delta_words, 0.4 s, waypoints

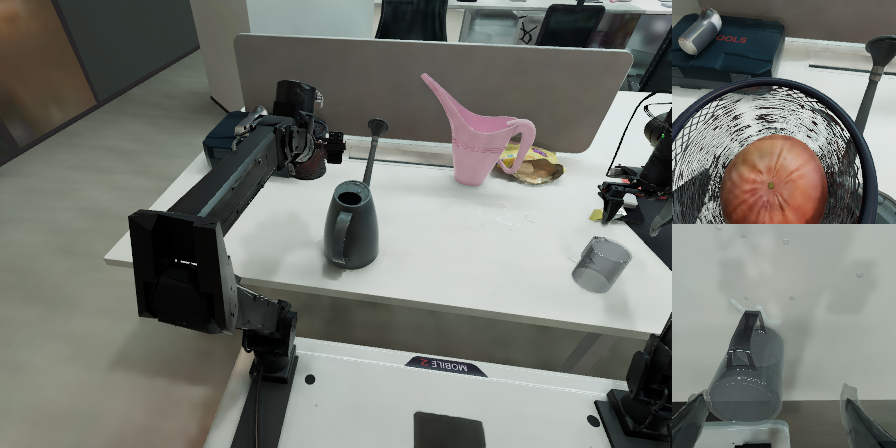R 616 481 567, -2 100 -10, 98 0 -21, 88. L -63 362 663, 4 53 85, 100 1 -5, 82. Camera 622, 0 65 76, 100 0 0

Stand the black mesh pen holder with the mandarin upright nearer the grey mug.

R close 1 L right 109 up 26 away 29 tipaway 1 cw 11 close 15
